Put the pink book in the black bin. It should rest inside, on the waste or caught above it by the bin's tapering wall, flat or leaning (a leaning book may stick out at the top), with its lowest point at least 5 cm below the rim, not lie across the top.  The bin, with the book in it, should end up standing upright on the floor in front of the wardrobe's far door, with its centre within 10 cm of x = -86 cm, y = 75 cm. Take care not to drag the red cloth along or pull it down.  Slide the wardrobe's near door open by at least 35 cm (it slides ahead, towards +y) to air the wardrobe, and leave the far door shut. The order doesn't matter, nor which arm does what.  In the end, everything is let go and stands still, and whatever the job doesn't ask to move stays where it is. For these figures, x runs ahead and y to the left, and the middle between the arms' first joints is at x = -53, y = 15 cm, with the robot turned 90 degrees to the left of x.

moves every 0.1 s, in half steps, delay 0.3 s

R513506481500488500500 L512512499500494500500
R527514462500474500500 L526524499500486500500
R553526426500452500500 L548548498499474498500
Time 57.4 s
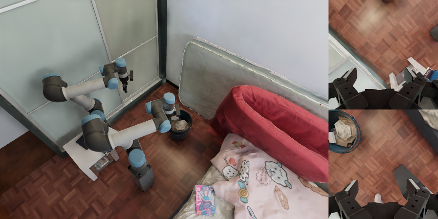C555 R506804433498600499508500400085 L418804519499600501507501400085

R571538396500432500500 L568570496499464498500
R590548371500416500500 L589592494497452500494
R599554355500406500500 L603608494497444500494
R605558343500400500500 L615618493497438500490
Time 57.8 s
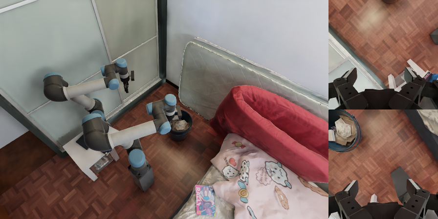C555 R509805429499600500518500402085 L421806519500600501512501401085

R608560337500396500500 L619624492497436500490
R613564330501392502500 L624628492497434500491
R615566326501390502500 L624630492497434500493
R617570323501388502500 L624630492497434500493
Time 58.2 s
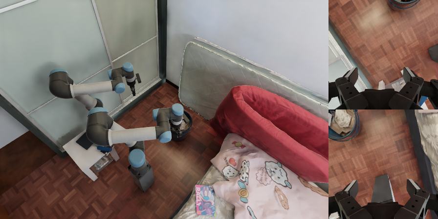C555 R522811412500600499553500415085 L433817519501600500534500406080

R621572320501384502500 L624630492497434500495
R621576317501382502500 L622630490497432500493
R623580316501382502500 L622632490496432498494
R624582315500380500500 L625630490498432497493
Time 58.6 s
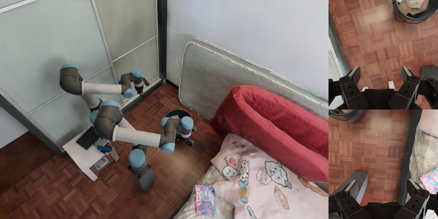C555 R536818392500600499585500447085 L448832518502600500558499419073

R626582314500380500500 L625630490498432497494
R628584313500380500500 L626628492498434497493
R628586313500380500500 L626628492497434500494
R629588314501380502500 L624630492497436500493
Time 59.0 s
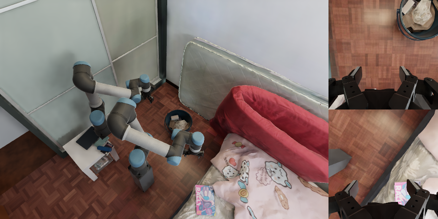C555 R551827370500600500600500494085 L463847518503600499579497438067

R629590314501380502500 L619632492497438500494
R629592314501380502500 L611638491497446500493
R629594314501380502500 L605642493499450498494
R627596316500382500500 L593648493499460498500
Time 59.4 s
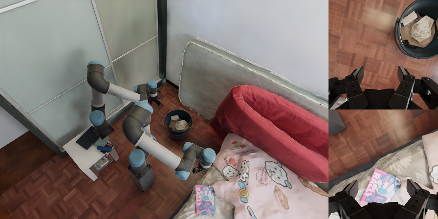C555 R567836348500600500590500544085 L479862517504600499593496463061

R627598318500382500500 L586652494499466498500
R615610334500392500500 L574658494500476500500
R604622349500402500500 L564662494500482500500
R581636382501424502500 L553656495500488500500
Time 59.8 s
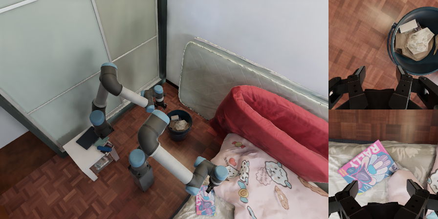C555 R583847326500600500558500582085 L492879517505600499598495483055

R562648410501442502500 L543648495500494500500
R537640442501462502500 L532624497
R522626465500476500500 L524602496
R509592481500488500500 L515570497
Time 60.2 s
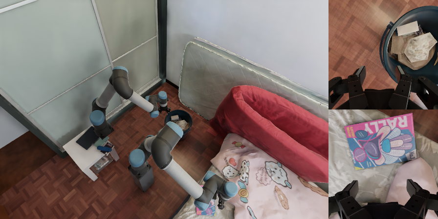C555 R596860308500600500520500598085 L500897516505600500600495492055

R503560490500494500500 L508544497
R499536496 L503526498
R497522500 L500514497
R496514501 L499508498
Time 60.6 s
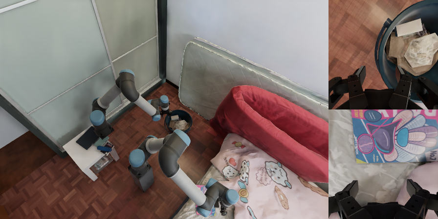C555 R600875302500600499507500600085 L504910516505600500600495493055

R494510502
R494508502
R495506503
R497504502
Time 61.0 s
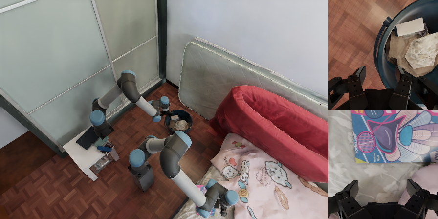C555 R600877302501600499507501600085 L504913516505600500600495493055

hold
hold
hold
hold
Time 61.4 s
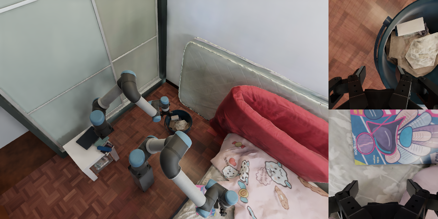C555 R600878302500600500507500600085 L504913516505600500600495493055

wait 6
R501520502 L501522504500500500493
R501542502500498500500 L503542508498500501493
R502560503 L503556508498500501489
R501570504500496500500 L503566508498500501489
R501568504 L502568506500500500490
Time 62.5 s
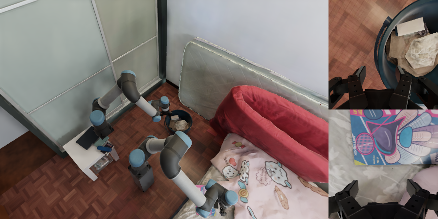C555 R600879302500600500507500600085 L504913516505600500600495493055

R499562506 L501566504500500500492
R499552506 L501552504500500500460
R499544506 L500538503500500500460
R499536506 L500526503500500500460
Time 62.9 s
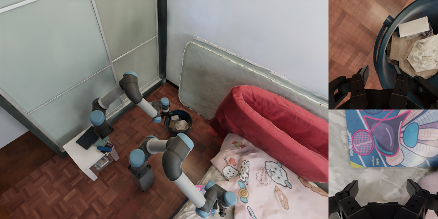C555 R600886302500600500506500600085 L504919516505600499600495492044

R501530504 L500518503500500500460
R501526504 L500512503500498500471
R501522504 L500510503500498500485
R499518506 L500508503500498500487
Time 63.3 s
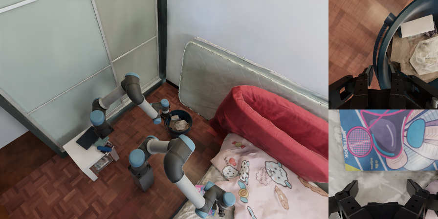C555 R600891302500600500505500600085 L504924517505600499600495492022

R499512506 L498508501500500500487
R499510506 L497508502501500502487
R499506506 L497508502
R501506504 L496508501
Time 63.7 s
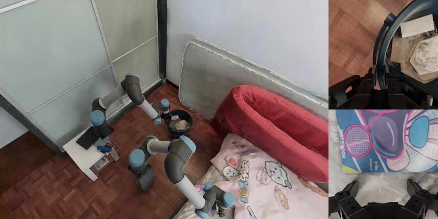C555 R600894302500600500505500600085 L505924517505600500600495493013

R501504504 L496508501
R501504504 L496508501
R500504503 L496508501
R500502503 L496508501
R500502503 L496508501
R500494503 L479498512
R500484503 L466490524
R500484503 L437484546
R500484503 L412480566
R488488501 L382482590
R478492500500502500500 L359486609
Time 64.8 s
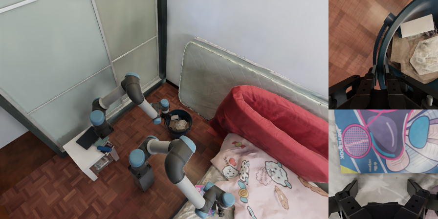C555 R600894302500600500505500600085 L503924518505600500600495493013

R462494495500512500500 L342490623
R450496488500520500500 L329492632
R439496482500532500500 L323494638
R431498478500540500500 L320496641
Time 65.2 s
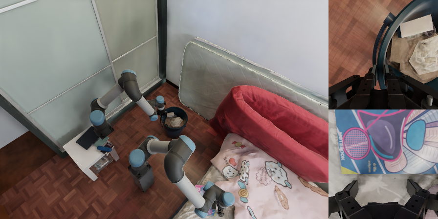C555 R599893303500600500505500600085 L490922528504600500600496493012

R425498477500546500500 L316496641
R422498479500550500500 L316496641
R418498484499552498500 L316496641
R418498487499552498500 L316496641
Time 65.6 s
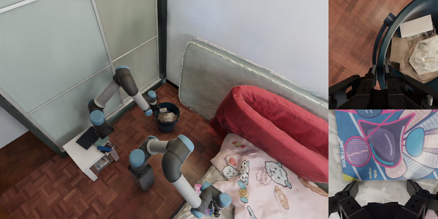C555 R592893301499600500516500599085 L469922544504600500600496493012

R415498491499552498500 L317496640
R416498495500552500500 L321496638
R417498500500552500500 L338500624
R417498504500552500500 L354506612
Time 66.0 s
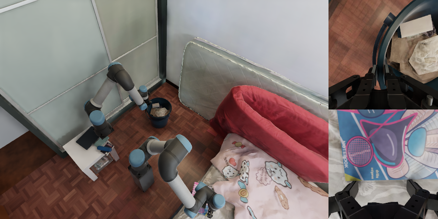C555 R582893300500600500536500593085 L447922561504600500600496493012

R424498507500548500500 L381508591
R432498508499544498500 L404512572
R452498504499532498500 L434510549
R468498503499520498500 L460508530
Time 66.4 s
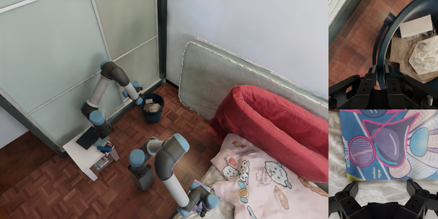C555 R573892300499600500555500583085 L427922577505600500600495493012

R483498500500512500500 L477506516
R490498497500506500500 L489504508
R495498496 L495504503
R498498497 L497504502
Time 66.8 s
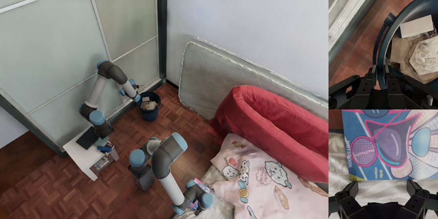C555 R566892301500600500566500575085 L418923584505600500600495493012

hold
hold
hold
hold
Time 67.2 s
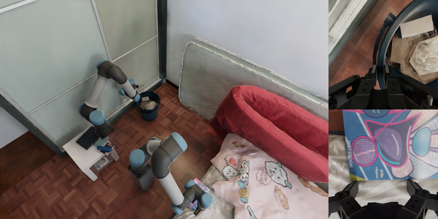C555 R565892301500600500568500574085 L417923584505600500600495493012

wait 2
R502476499 L500500497500500500532
R504452495 L500500497500500500532
R499420496503502493500 L500500497500500500532
R497394495506504488500 L500502497500500500532
